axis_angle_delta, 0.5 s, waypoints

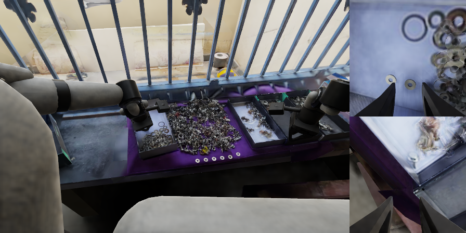R 434 -343 74, 1 0 -100, 89 -46 1, 32. L 509 185 24, 28 -6 -96, -89 -39 -23, 32. Base. Camera 62 61 549, 69 1 -72, 2 -100 1

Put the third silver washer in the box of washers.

right position: 0.0 0.0 0.0; rotation: 0.30 -0.95 0.12 0.1; gripper: 3.2
left position: -1.9 -3.9 6.2; rotation: 0.38 0.74 -0.55 4.6; gripper: 3.2
base: 0.0 0.0 0.0
